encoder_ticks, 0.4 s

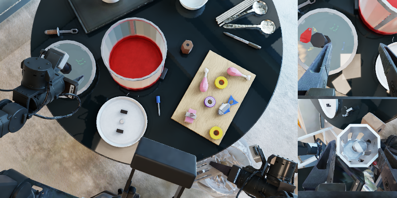R joints 1 83 -30 -3 53 13, 242 -195 121, 8 81 -59, -9 -58 -81, 50. L joints -7 66 -40 -6 3 1, 352 298 202, 64 -6 -76, -9 -100 0, 64. Camera 239 19 960, 15 6 -99, 34 -94 0
2058,2987,1708,2018,2651,2196,50,1963,2802,1593,1976,2084,2057,64

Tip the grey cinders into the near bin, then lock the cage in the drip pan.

2010,3019,1722,2010,2711,2225,24,1963,2802,1593,1976,2084,2057,65
